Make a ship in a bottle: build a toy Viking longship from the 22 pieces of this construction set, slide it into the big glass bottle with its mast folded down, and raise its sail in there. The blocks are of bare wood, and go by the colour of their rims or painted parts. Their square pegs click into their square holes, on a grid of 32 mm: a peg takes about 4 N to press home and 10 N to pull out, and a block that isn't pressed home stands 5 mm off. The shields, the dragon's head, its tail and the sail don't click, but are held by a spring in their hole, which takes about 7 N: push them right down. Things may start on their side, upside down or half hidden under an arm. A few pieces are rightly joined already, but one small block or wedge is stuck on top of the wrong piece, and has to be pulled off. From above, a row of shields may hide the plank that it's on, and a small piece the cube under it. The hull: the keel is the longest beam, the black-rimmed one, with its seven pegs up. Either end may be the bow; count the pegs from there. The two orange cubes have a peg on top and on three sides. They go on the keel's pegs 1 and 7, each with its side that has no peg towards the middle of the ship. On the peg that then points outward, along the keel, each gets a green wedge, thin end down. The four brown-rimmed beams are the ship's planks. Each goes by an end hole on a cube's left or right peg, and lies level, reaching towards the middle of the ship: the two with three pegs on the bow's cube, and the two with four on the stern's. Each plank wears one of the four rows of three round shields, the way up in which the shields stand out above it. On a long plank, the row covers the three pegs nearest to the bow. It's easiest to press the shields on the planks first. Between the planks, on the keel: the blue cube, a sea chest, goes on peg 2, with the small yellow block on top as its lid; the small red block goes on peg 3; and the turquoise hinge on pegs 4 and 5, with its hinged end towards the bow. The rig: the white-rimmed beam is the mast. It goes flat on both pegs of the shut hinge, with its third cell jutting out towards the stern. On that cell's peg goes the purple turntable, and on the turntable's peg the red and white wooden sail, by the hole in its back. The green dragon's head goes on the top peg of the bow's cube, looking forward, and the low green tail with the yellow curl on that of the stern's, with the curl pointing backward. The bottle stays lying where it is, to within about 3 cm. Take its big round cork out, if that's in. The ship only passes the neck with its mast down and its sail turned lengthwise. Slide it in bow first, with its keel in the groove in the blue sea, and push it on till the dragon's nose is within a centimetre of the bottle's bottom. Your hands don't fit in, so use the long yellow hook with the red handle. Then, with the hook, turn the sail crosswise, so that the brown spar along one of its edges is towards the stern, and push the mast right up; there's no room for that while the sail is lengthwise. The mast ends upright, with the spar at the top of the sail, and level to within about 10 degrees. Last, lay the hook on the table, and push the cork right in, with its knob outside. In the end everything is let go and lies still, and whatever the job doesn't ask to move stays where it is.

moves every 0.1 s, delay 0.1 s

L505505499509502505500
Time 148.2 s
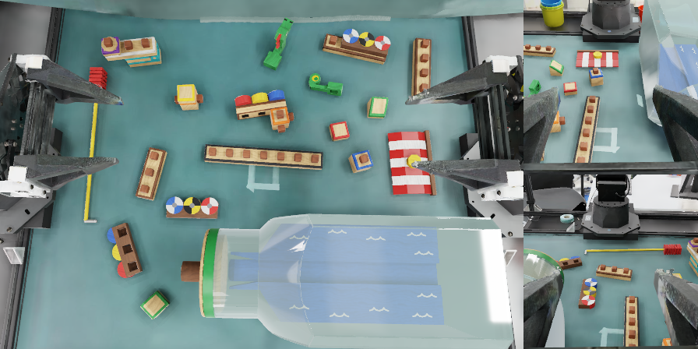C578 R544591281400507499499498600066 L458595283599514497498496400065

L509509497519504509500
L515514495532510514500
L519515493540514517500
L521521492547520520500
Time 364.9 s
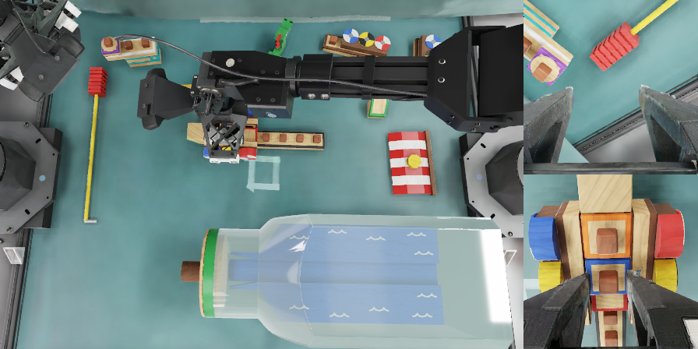C578 R486652302500600501504499600024 L422633326508599512435514425045

R501503500
R501503500
R501503499
R501490500
R500477500
R500467513503502505505 L504500500499493500500
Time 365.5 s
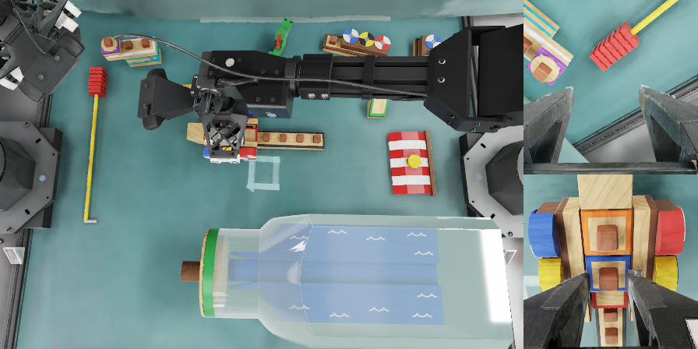C578 R487651302502600500504500600025 L422633326508599512435514425045

R502462524506503511505 L506500501499487501500
R506467537508505517509 L511501501499479501500
R511478544510506519507 L516501500499474501500
R516487545511505520509 L520502500500468500500
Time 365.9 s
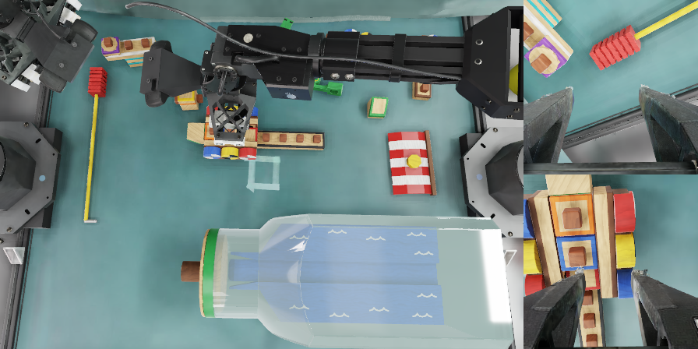C578 R488644310491599507508494599034 L424634327505599512454513412045

R520490540511503519506 L522502500502465500500
R522491534510502520509 L525502499503464499500
R525494530510501519507 L526502499505464499500
R529497523510500519509 L527502497506464497500
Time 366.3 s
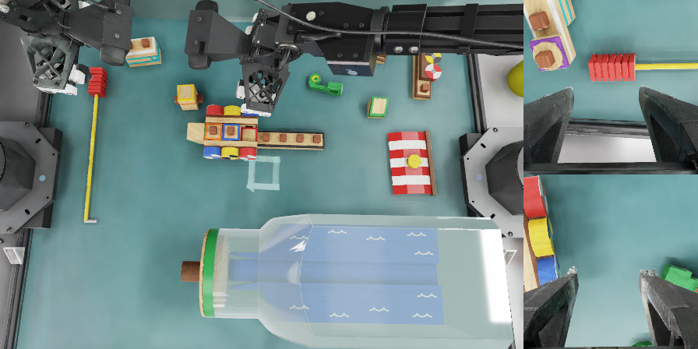C578 R496643324470593520515484598045 L432635327500599515500515401045

R530499518509499519506 L528501497508464496500
R532502510507497518508 L530501495509464495500
R534505505506496518506 L531501494510464494500
R537507495503495517509 L532502492511465491505
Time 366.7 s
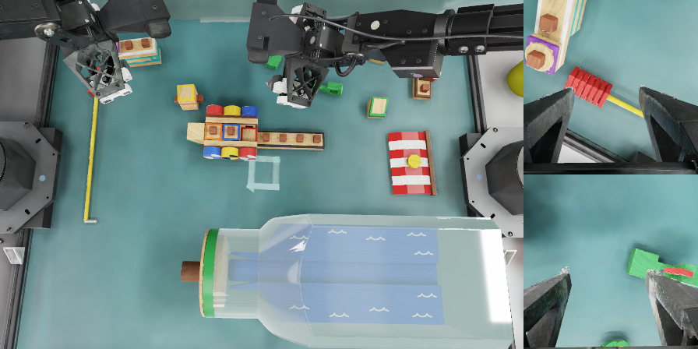C578 R507644330451582528517477596055 L441636326496597522549521416045

R538508487502494517506 L532501491512466490505
R540509477499493517500 L533501489512467488500
R542510468496492517500 L533501487512467487500
R545509457493490517500 L534501485513468484500
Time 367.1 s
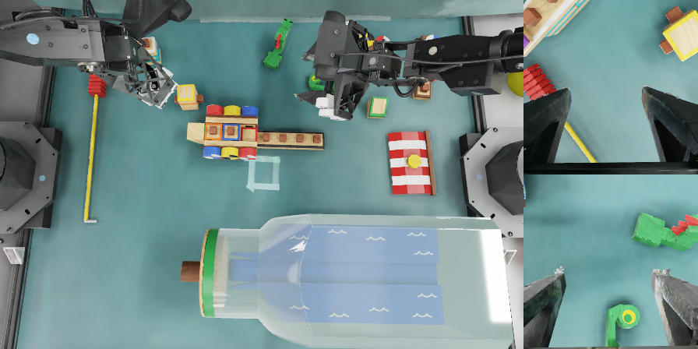C578 R521647325433570525516480597062 L452637323495594533585521452050

R547507450491489517500 L534502483513468483500
R544503449489490515500 L531501483512473483500
R541501450488492513500 L528500483510477484500
R526503461491494509500 L520505491508484488500
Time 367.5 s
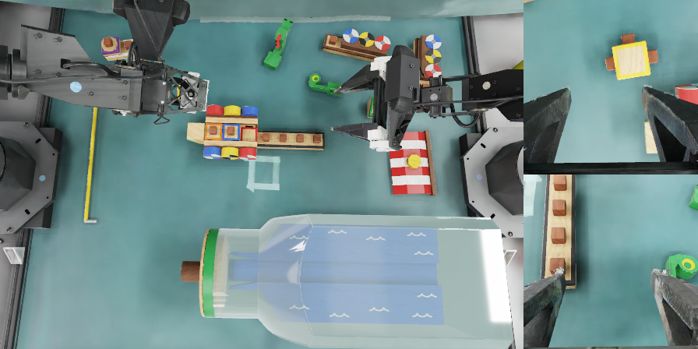C578 R538648307417555508506494600062 L464639316499589545600502498050

R513507472493496506500 L514510498506490492500
R504509484495498502500 L507511503504496496500
R501511490497499500500 L502510505
R500511493 L499508506
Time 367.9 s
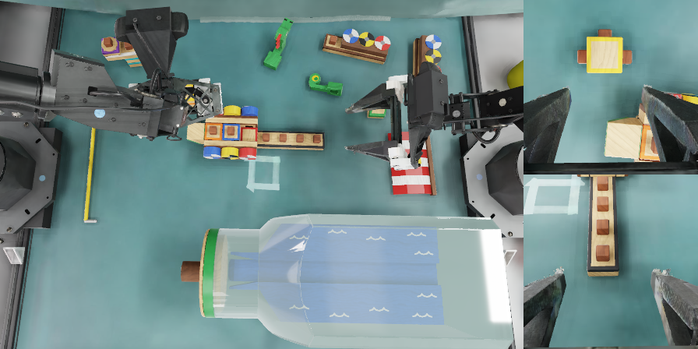C578 R540648302413550504504499600062 L468642315501587549600494508050

R500510495 L496510507502501502500
R500508496 L494506506
R501506496 L494503504
R501506496 L495500503
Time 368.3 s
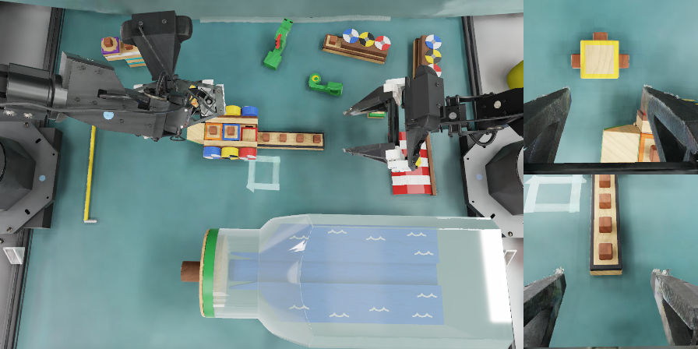C578 R539649301413550504504500600062 L468645316501587549600494507050

R501506496 L495500503
R501505496 L495500502
R501504496 L495500502
R501502498 L496500502
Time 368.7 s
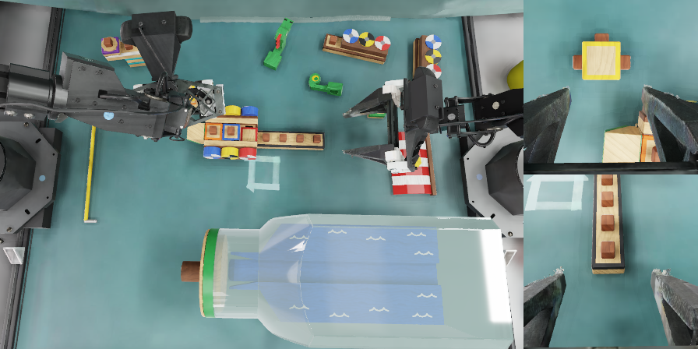C578 R539650301414550503503500600062 L468645317501587550600495507050

R501502499 L497499501
R501501499 L498499501
hold
L500498500
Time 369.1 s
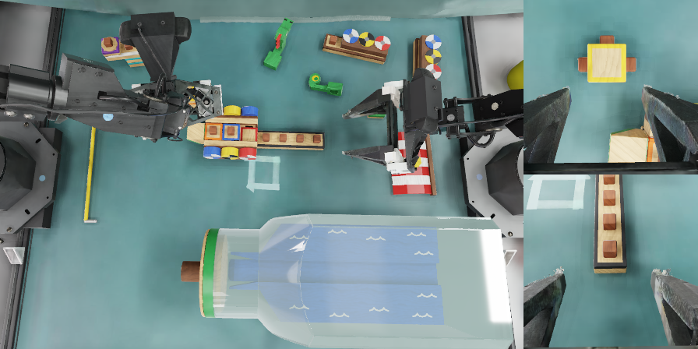C578 R539650300414551502503500600062 L467645317500586550600496507050

L500498501
L501498501
hold
L501498499
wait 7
L500513508499501500500
L500526515
L499530518
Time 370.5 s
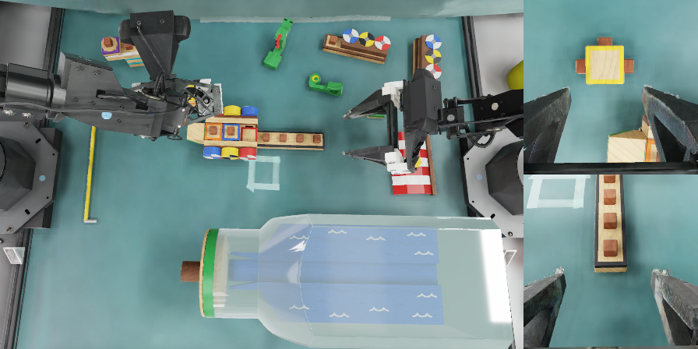C578 R539650300414551502503500600062 L467646318502587550600494506050

L497528516
L496520509
L496513505
L496509502
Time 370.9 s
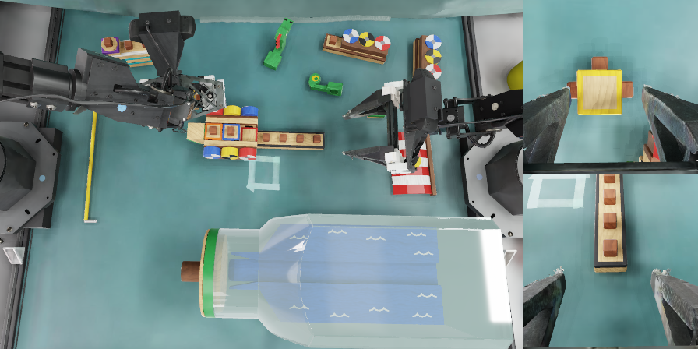C578 R539650300414551502503500600062 L468653322503587550600494506050

L496508501
L496507501
L496506502
L496507502
L497504501
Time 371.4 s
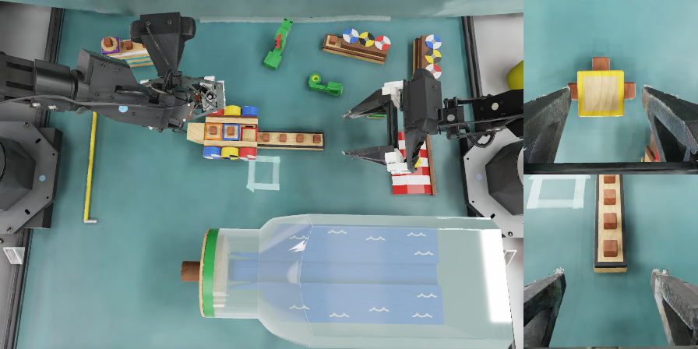C578 R539650300414551502503500600062 L467654323502587550600494506050

L498503501500500500460
L500501500500501500460
L500501500500501500464
L500501500500500500471
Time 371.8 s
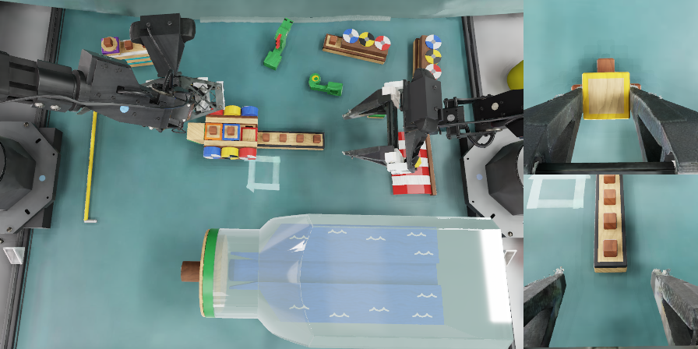C578 R539650300414551502503500600062 L467655323502587550600495506030

L500501500500500500471
L500500500500500500471
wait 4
L500487500
L500474501
L502453501
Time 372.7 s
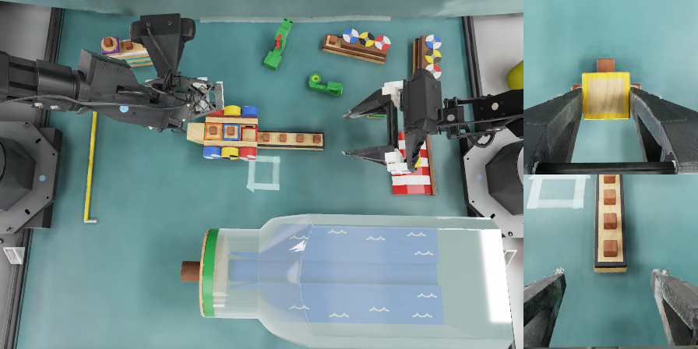C578 R539650300414551502503500600062 L466654323500587550600497505030

L506435501
L521434494496511498490
L534439487491522501490
L553462480488536501490
